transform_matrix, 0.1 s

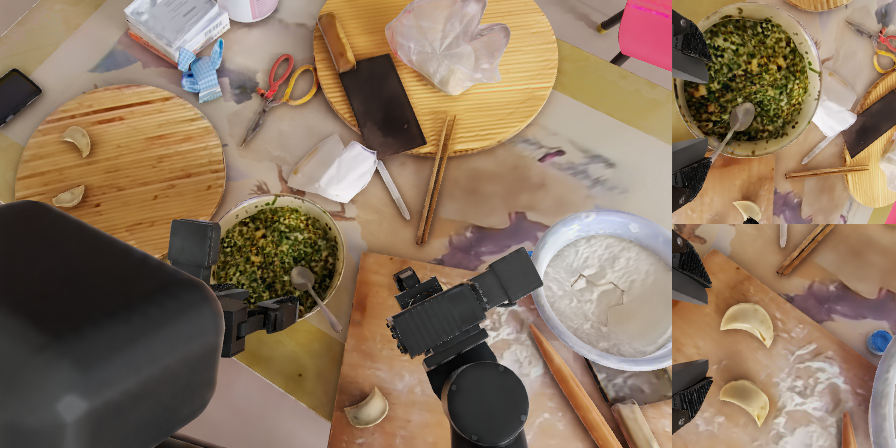R 351 -185 94, 33 4 -94, -70 -66 -27, 51. L 295 21 148, 57 -20 -79, 0 -97 25, 51. Camera 52 -149 995, 40 11 -91, 28 -96 0
right matrix: 0.638 -0.697 0.328 0.351 -0.746 -0.665 0.038 -0.185 0.191 -0.269 -0.944 0.094; gripper: 0.051
left matrix: 0.820 0.001 0.573 0.295 0.141 -0.969 -0.201 0.021 0.555 0.246 -0.795 0.148; gripper: 0.051

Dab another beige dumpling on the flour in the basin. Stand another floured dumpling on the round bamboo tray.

right matrix: 0.639 -0.715 0.285 0.358 -0.750 -0.661 0.023 -0.186 0.172 -0.229 -0.958 0.092; gripper: 0.052
left matrix: 0.827 -0.076 0.558 0.283 0.058 -0.974 -0.218 -0.006 0.560 0.213 -0.801 0.147; gripper: 0.052
